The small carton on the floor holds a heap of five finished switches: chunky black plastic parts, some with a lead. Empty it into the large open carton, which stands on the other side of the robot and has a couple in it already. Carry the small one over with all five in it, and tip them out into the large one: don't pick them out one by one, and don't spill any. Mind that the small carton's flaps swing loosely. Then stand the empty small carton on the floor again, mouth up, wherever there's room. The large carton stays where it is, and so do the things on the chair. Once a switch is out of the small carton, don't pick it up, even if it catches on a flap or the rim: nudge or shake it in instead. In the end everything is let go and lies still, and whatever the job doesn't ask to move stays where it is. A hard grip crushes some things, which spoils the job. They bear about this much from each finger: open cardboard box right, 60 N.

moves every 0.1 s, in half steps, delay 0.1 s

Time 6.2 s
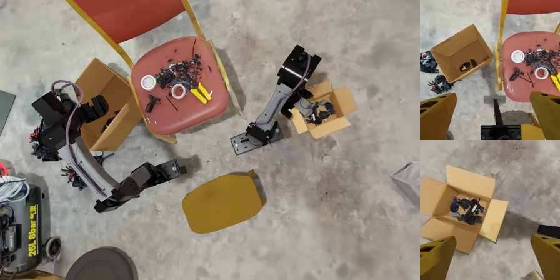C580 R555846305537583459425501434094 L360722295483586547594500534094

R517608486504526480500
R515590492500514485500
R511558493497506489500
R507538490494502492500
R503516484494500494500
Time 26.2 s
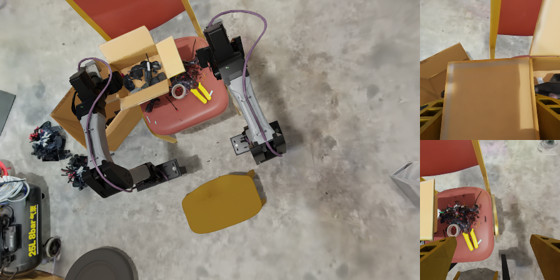C580 R470733344475581553595509531093 L355753328484576563594494532072

R495494494497492501500 L365524484494534500490
R494490498499494504500 L367530484496534499490
R494490498 L368540489500534500490
R494490498 L369548491502532501490
R496492501 L369558497506530506490
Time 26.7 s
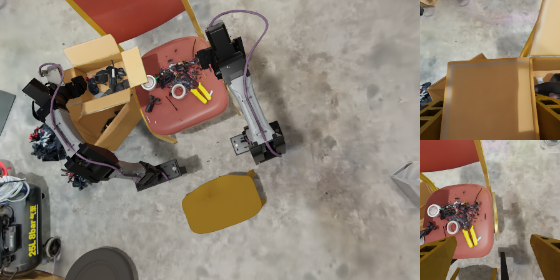C580 R470733343474582551594510533093 L319751326484573566597500524072

R497496501 L369566504507528511490
L369570518512524516490
L364570533516520524490
L361566549522514532490
L357564563524510537490
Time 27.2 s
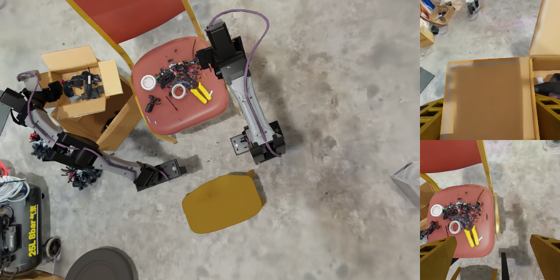C580 R470732342472581551593511534093 L287759328479565573598512518072

L363556571529506542490
L367548572531504547490
L389536562532504552490
L401522551535502555490
L424506535535504557490
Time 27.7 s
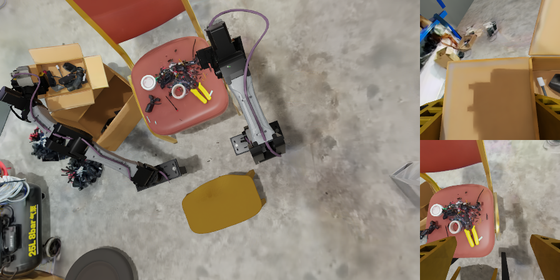C580 R470732343472582551593511534093 L260768342463542583590537521072

L438490525536506561490
L462468507533510563490
L480452496532512564490
L510438482527516567490
L529438473523518568490
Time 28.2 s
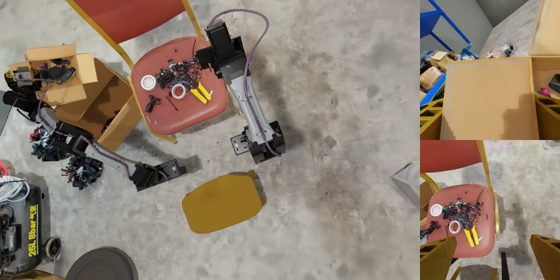C580 R470732343472582550593511534093 L252762346459508591574561528072

L554454468512516569490
L569438467507514571490
L582416465507510580490
L588392464506508588490
L593396464505502592490
